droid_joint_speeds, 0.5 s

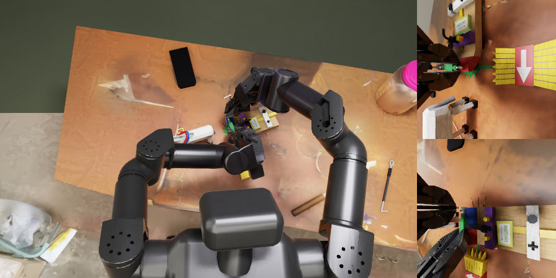R joints -93 -16 126 -55 129 3 -54, 532 -38 107, -14 44 -89, -95 -33 -1, 8. L joints -66 6 -103 -85 -60 22 -85, 469 -57 72, 54 19 -82, -32 95 0, 14. Camera 13 58 1315, 32 -1 -95, -1 -100 1

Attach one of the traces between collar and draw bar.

[-0.02, -0.03, 0.01, -0.06, 0.00, -0.02, 0.02, 1.00, 0.00, 0.00, 0.00, 0.00, 0.00, 0.00, 0.00, 1.00]
